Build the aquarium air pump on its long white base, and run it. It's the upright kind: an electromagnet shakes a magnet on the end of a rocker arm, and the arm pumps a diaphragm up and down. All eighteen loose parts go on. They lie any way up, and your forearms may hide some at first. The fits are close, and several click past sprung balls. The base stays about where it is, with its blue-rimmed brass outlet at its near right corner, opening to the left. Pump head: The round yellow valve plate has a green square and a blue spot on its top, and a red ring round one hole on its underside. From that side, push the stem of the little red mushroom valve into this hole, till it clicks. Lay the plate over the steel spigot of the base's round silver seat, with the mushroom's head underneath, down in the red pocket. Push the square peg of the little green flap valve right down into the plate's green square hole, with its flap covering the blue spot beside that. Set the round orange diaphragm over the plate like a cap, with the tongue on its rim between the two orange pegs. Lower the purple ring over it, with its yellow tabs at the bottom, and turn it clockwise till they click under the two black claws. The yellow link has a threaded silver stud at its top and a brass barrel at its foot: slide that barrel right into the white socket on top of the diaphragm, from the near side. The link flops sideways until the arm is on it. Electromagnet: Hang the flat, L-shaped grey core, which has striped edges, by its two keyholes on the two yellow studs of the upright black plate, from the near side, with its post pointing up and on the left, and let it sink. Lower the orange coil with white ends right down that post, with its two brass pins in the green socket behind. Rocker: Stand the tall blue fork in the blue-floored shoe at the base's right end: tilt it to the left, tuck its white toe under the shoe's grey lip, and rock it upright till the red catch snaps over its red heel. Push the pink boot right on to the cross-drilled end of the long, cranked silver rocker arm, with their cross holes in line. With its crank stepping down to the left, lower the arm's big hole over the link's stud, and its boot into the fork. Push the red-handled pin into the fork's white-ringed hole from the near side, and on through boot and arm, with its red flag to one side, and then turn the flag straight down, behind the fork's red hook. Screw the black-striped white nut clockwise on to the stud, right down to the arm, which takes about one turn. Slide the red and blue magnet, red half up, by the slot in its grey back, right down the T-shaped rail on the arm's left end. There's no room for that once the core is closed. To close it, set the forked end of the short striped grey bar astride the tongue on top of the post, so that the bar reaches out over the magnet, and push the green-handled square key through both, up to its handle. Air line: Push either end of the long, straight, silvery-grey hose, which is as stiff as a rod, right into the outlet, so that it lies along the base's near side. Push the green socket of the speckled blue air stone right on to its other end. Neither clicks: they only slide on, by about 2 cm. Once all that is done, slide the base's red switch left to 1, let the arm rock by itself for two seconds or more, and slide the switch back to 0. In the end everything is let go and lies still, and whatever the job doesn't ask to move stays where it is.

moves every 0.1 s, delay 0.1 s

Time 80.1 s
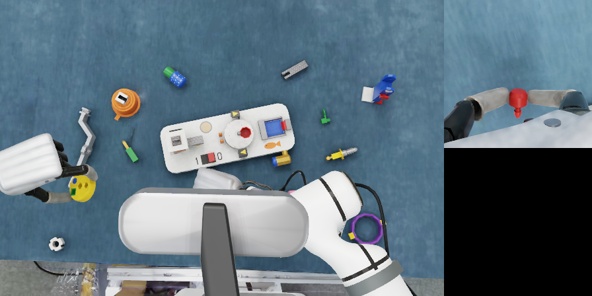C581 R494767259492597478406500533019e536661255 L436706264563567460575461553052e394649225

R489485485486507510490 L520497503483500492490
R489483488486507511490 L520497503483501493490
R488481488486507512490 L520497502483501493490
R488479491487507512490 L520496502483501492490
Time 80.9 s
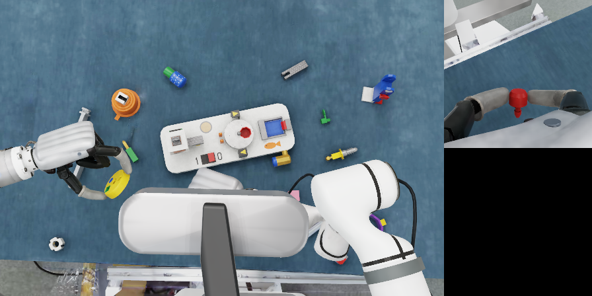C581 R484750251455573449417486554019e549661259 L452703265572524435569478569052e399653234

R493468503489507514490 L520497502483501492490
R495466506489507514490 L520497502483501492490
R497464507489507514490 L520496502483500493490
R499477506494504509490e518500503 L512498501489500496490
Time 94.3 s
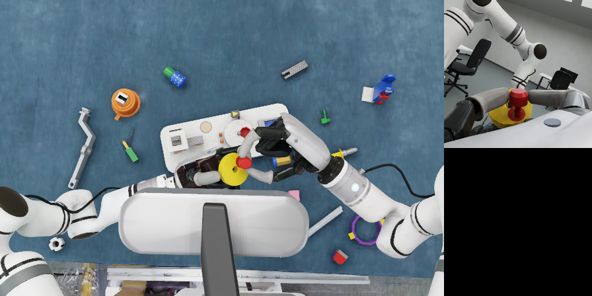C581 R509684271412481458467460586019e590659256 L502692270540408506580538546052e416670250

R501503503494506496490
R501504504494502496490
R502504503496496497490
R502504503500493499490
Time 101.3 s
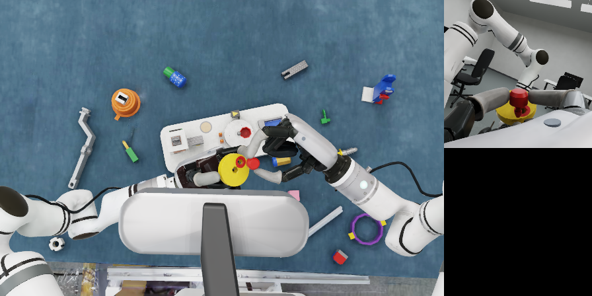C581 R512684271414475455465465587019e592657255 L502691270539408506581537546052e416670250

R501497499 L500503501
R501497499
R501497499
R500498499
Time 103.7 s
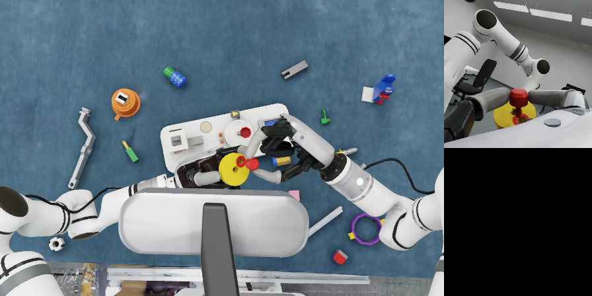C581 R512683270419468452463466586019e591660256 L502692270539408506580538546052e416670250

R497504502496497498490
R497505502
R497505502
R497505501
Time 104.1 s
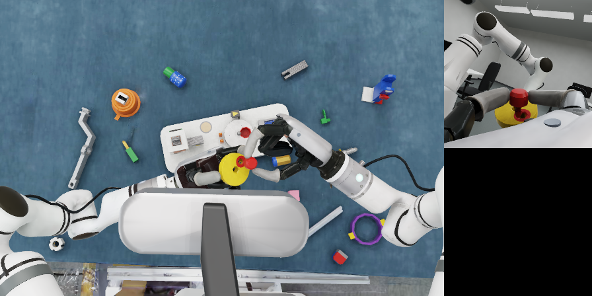C581 R511684271419467451460470586019e590659256 L502692270539408506580538546052e416670250

R496505501
R496506502
R498505501
R499504501 L500497499
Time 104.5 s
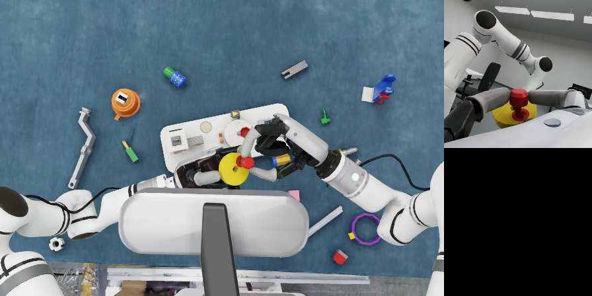C581 R510685271420467451460469586019e589661256 L502692270540409506580538546052e416670250

R499504500 L500497499
R499504500 L500497500
R499504501 L500498500
R499504501
R499504501
R500504500
R500503500
R500503500
R499503500
R499503500
R500503500
R500503500
R501501500
R503499499
R502499500
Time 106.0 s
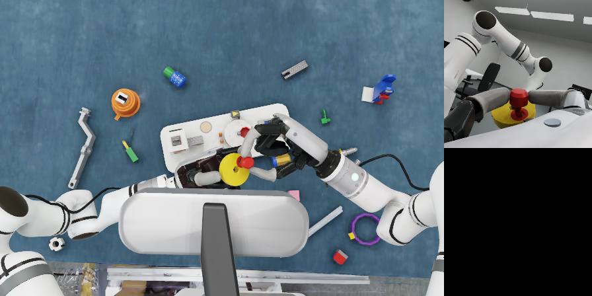C581 R510685271420466451460469586019e589661256 L503692270540409506580538546052e416670250

R500500501
R499502501
R498504501
R498506501
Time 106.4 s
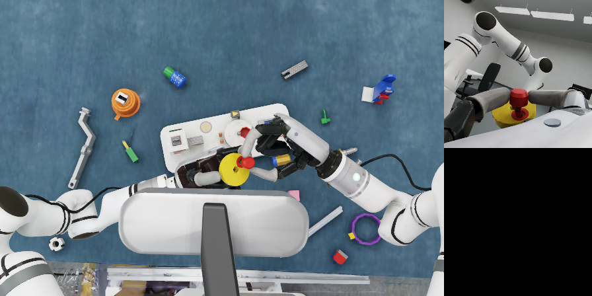C581 R510684271420466451460469586019e589660256 L502691270539408506580538546052e416670250

R497507501
R498506501
R499505501
R499505500
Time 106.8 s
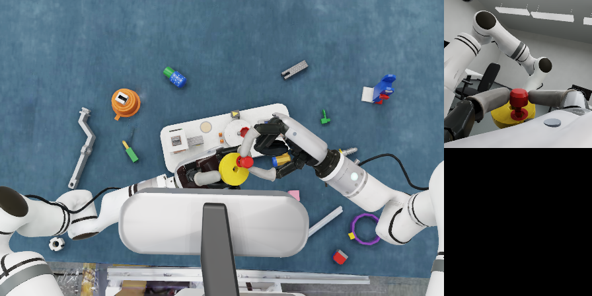C581 R510685271420466451460468586019e589661256 L502692270540408506580538546052e416670250

R499505500
R499505501
R499505501
R500503501
R500503501
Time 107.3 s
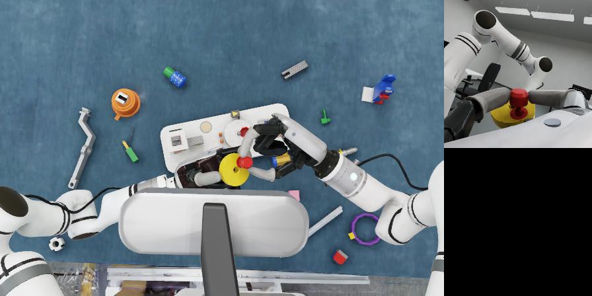C581 R509685271420466451460469586019e589662256 L503692270540409506580538546052e416670250

R500503501
R500503501
R500503501
R500503501
R500503501
R500503501
R500503501
R500503501
R499505501
R498506502
R497507502
R496508502
R497508502
R497510501
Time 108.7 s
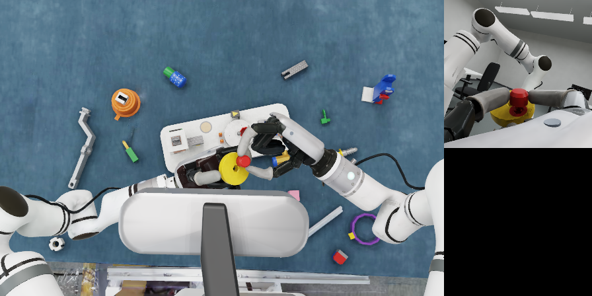C581 R509686272420466451460468586019e588663256 L502692270540409507580538546052e416670250

R497509500
R498508500
R499506500
R500504500
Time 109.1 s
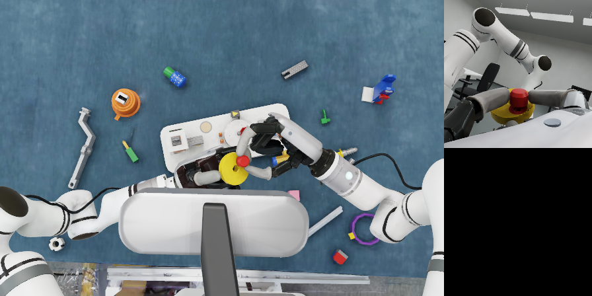C581 R508687272420466451461468586019e588664256 L502692270540409507580538546052e416670250

R500504500
R499504501
R499505501
R499505501
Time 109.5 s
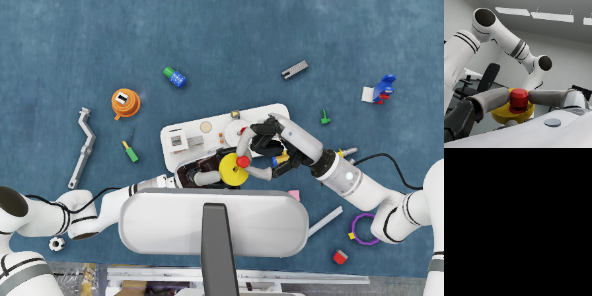C581 R508687272420466451460468586019e588664256 L502692270540408506580538546052e416670250

R499505501
R499505501
R499505501
R499505501
R499505501
R499505501
R499505501
R499505501
R499505501
R501504500502503499490
R503504499504505500490
R503503500499506499490
R501503501494506497490
R501503502494501497490 L499499502
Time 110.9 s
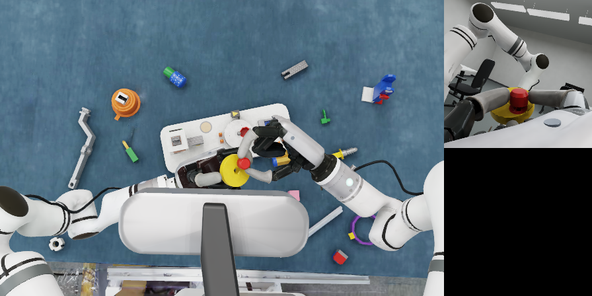C581 R509687271417467455465467588019e589665256 L503692269540409506580538546052e416670250

R501504502496496498490
R501505501500493499490 L499500502
R501505501502491500490
R500505501503495502490
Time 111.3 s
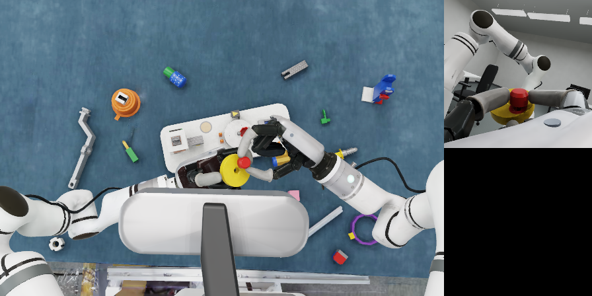C581 R509687271420464451460470587019e589664256 L503692269540408506580538546052e416670250

R499505501503500503490
R499505500501506503490
R499504500500510501490
R500504500499508498490
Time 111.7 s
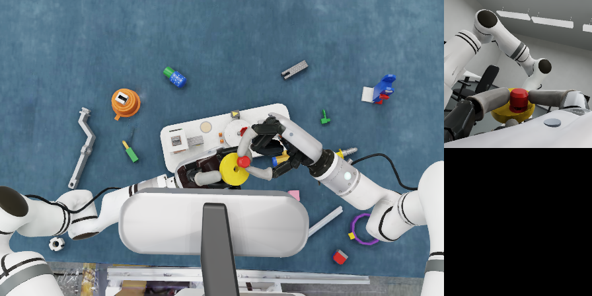C581 R509687272421463451464465586019e588667256 L503692270540409506580538546052e416670250

R500504500499505496490
R500505501500499493490
R500505501500494492490
R500506501500493493490
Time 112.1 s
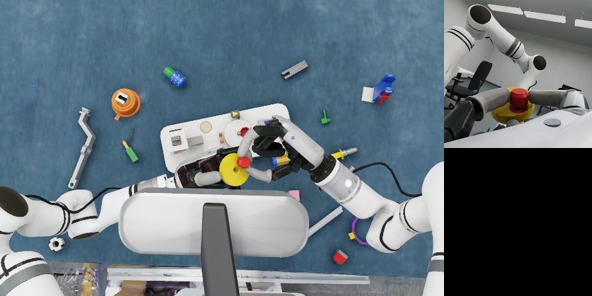C581 R509687271418466454465466587019e589666256 L503692270540408506580538546052e416670250

R500506501498493496490
R500506500498499500490
R499506500500504502490
R499506500499504502490
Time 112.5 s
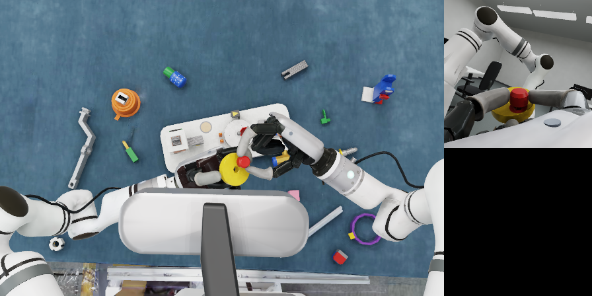C581 R509687272420467450460467586019e588663256 L503692270540408506580538546052e416670250

R499506500
R499505500
R499505500
R499505500
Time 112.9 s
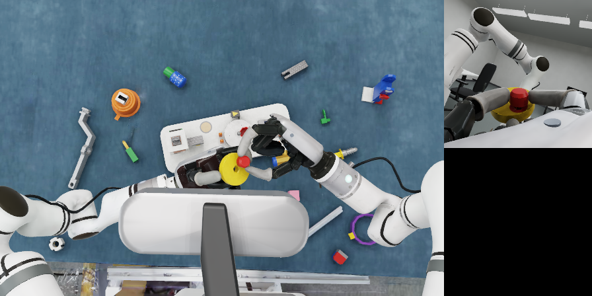C581 R509687272420464452463467587019e588666256 L503692270540408506580538546052e416670250

R499505500
R499505500
R499505500
R499505500
R499505500
R499505500
R499505500
R499505500
R501504500503502498490
R503503499506505498490
R502503500500506497490
R501503501493505496490
R501504501493500496490
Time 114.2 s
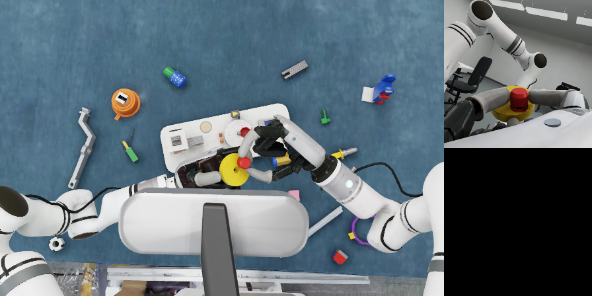C581 R509687271416467456468465588019e589666255 L503692270540408506580538546052e416670250

R501504501494495497490
R500505501498491500490
R500505500502490502490
R499504499504495504490
